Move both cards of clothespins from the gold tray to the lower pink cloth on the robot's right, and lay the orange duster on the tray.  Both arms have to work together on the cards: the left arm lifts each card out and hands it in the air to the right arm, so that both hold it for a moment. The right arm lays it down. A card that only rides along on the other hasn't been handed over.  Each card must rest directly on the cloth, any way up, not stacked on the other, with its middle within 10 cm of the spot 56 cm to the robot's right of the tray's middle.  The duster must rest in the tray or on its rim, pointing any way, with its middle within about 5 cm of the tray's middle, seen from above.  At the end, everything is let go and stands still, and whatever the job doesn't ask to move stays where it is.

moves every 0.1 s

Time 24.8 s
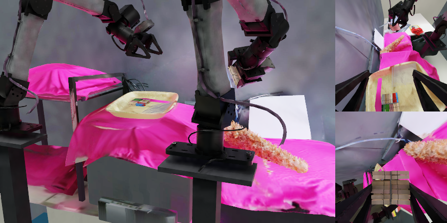C514 R555535499474562574533578447065 L489519535580552471460511409088

R519515480491498490500 L484533511494494521500
R521517479490498489500 L482534511494493522500
R528518477489499488500 L482534513495493524500
R521514481492499491500 L484531510494493520500
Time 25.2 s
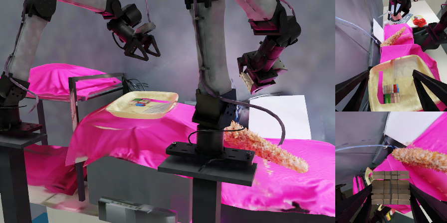C514 R564540493483571568539569438065 L487522538574562475460511409088

R520514481491499491500 L483532509494493521500
R523515480490499490500 L481534509494493522500
R531517477489500488500 L482533511495493523500
R523513482491499491500 L483531507494494520500
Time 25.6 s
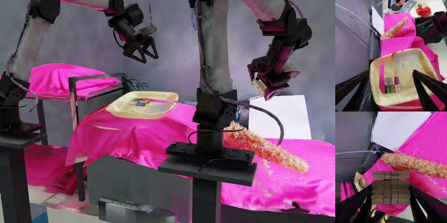C514 R573544488492579561542558430065 L485524541566572479460511409088

R521515482491499490500 L482532506494494520500
R523517482490499490500 L481533506495493522500
R529521479488500488500 L481533507496493523500
R534525478487501487500 L481535507497492524500
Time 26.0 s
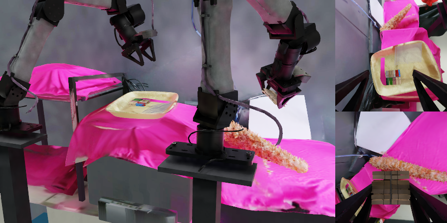C514 R580550482501586551544546423065 L482527544558580484460511409088

R535526480488501485500 L480537504497493525500
R536527482488501484500 L480538503497493525500
R525519487492499488500 L482533502496493521500
R522524486491500489500 L481533502496492521500
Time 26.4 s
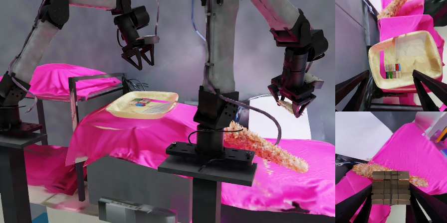C514 R591557477514590541546531417065 L480531545546588489459510409088

R522528484490500489500 L481533502497492522500
R526535481488501488500 L481534503498492523500
R519528485491500491500 L483532501496492520500
R521527486491500490500 L481533501496491521500
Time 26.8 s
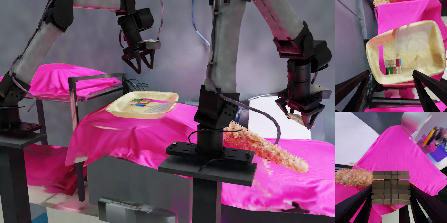C514 R598565473523592531545518413065 L479535546535593494458510410088

R523528486491501489500 L480533502497490522500
R525533484490501489500 L480534502499490523500
R520540484491501491500 L478537501499490524500
R517539487492500492500 L477538501499490524500
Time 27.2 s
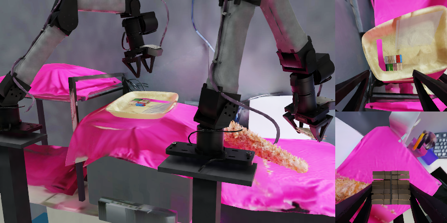C514 R604576469531593522544507410065 L478539547523597500457510410088

R513534491495499492500 L478535502499489523500
R508529495497498494500 L479534502498489520500
R504524497499498495500 L480533501498489517500
R502521499500498497500 L481532499497490515500
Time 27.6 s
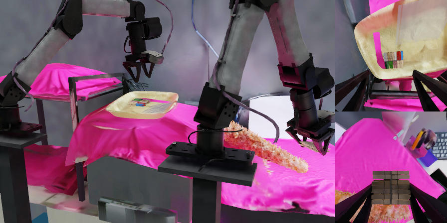C514 R607585468535592518543502410065 L476543548513599504457509410088

R500520499 L482532499496490514500
R498514498 L483530498495490512500
R496512498 L484532497495490511500
R495512497 L485533496494490510500
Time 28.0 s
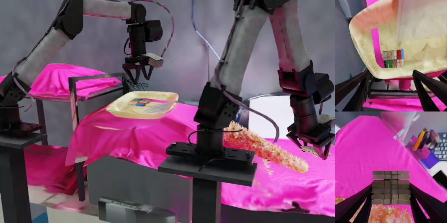C514 R608588469537591519543502410065 L475546549510599505458509410088

R495514496 L486533497495491510500
R493516496 L487530497495491509500
R493513496 L487528497495491508500
R493511496 L487528496495491509500
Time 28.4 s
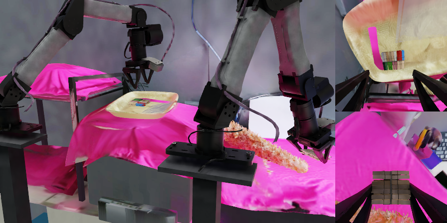C514 R609590469537591519543501410065 L475549549509599505458508410088

R493510496 L487527496495491508500
R492510496 L487524497495491508500
R492509495498498501500 L486523496495491508500
R491508495498498501500 L486520496495491508500
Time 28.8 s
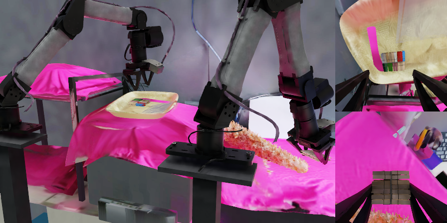C514 R609591469538591519543501410065 L476551549509599505458509410088

R492507496498498501500 L486520496495491508500
R491507496499497502500 L485519495495491508500
R491507496499497502500 L485519495495491508500
R491507496499497502500 L485519495495491509500
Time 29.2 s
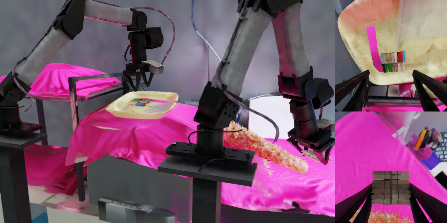C514 R609591468538590519543501410065 L476551549509599505458508410088

R491507497499497502500 L486516496495491508500
R491507497499497502500 L486516496495491508500
R491507497499497502500 L486516496495491508500
R491507497499497502500 L486516496495491508500
R491507497499497502500 L486516496495491508500
R492506497499498502500 L487515496495492508500
